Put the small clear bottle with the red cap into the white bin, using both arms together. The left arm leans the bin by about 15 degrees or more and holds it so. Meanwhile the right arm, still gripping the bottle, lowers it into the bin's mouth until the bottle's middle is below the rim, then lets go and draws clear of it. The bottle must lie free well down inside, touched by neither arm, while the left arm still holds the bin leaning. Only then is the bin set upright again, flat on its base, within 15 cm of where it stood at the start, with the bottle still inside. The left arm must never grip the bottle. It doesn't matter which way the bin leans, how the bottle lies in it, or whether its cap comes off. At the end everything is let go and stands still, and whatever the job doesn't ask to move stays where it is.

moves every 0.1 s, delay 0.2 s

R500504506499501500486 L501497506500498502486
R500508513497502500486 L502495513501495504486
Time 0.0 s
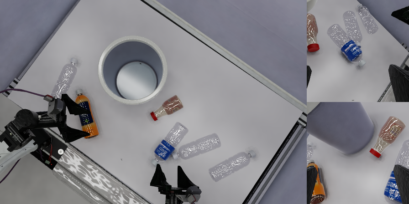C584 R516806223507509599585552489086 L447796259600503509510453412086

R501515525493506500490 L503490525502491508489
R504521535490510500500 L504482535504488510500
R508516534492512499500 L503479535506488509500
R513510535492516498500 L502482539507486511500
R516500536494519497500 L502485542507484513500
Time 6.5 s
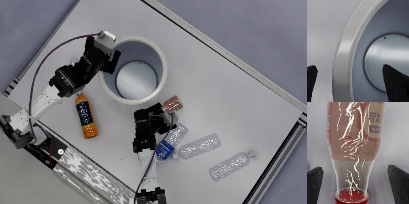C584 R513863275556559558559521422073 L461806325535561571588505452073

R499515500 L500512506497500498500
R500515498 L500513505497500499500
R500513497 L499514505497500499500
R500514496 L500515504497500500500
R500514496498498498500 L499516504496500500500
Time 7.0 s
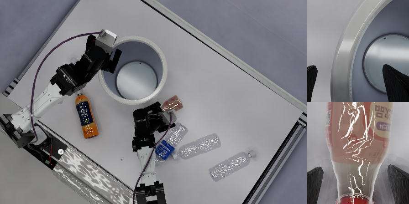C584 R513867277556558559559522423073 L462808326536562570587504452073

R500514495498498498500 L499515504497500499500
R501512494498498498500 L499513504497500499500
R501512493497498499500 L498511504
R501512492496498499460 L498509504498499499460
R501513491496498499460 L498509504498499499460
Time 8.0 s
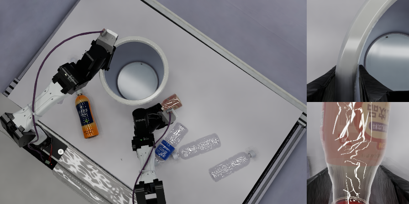C584 R512868278557556561559523423050 L462810327535563569587504451020

R501512491496498499490 L499509502498500499481
R501512491496498499490 L499509502
R500511491495498499490 L499509502
R500511491494498499490 L499509502
R500511490494498500490 L499509502
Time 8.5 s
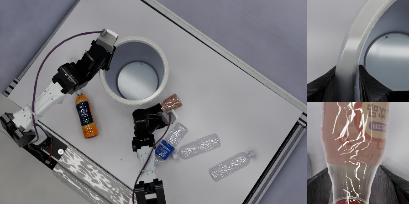C584 R513868279557554562559525423050 L462810327536563569587504451020

R500511490494498500490 L499509502
R500511490494498500490 L498509502
R500511490493498500490 L498508501
R500511490493498500490 L498508501
R500511490493498500490 L498508501
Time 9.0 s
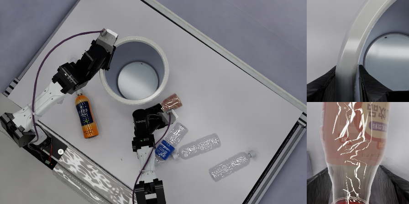C584 R513868279557554562560525424050 L462810327537563569587503451020

R500511490493498500490 L498508501
R500511490493498500490 L497508501
R500511490493498500490 L498508501
R500511490493499500490 L498508501
R502504487494499500490 L497508501
R503496484494499500490 L497508501
R506483478494499500490 L498508501
R508470475495499500490 L497508501
R509458477 L497508501
R508457488 L497508501
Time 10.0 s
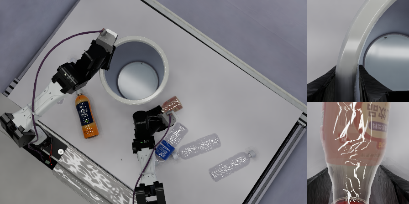C584 R513868274557557559561520423050 L462810327537563569587503451020

R509445497507501502490 L498508501
R509438500509502502490 L498508501
R509432498509502503490 L497508501
R508437503511502503490 L497508501
R506431506513502503490 L497508501
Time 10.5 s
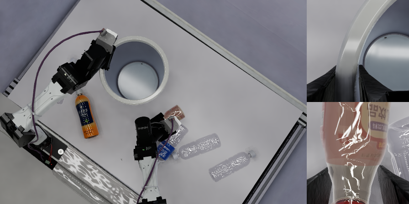C584 R515862264555564554563510423050 L462810327537563569587503451020

R505428508513502503490 L498508501
R505422506513502503490 L498508501
R505430510514503503490 L498508501
R505441511514503502490 L498508501
R504442508512503502490 L498508501
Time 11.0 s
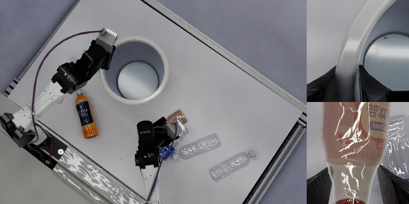C584 R517849259554566552563510423050 L462810327537563568587502451020

R504436505511503502490 L498508501
R504422504513503503490 L498508501
R504427507515503503490 L498508501
R504439507515503503490 L498508501
R504442504513502503490 L498508501
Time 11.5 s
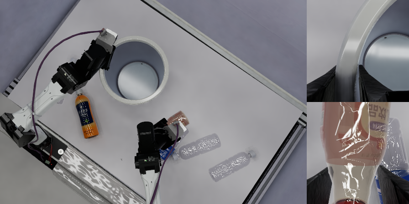C584 R517837256554567551563508423050 L462810327537563568587502451020

R502437503511502504490 L498508501
R501423502513501504490 L498508501
R501428504514502504490 L498508500
R500432500513499504490 L498506498
R498434496511496505490 L499504495500499501490
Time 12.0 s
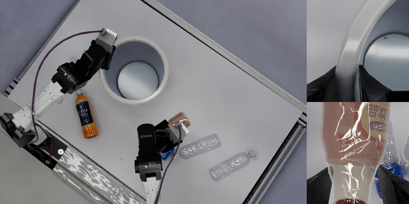C584 R517825254552568551563510423050 L462810327537563568587502451020

R497427496511494506490 L499501493502499501490
R498432499513495505490 L499501492
R495432498512493506490 L501495485505499502490
R491436496510490506490 L502489479509499503490
R488430496510487507490 L503483472512499503490
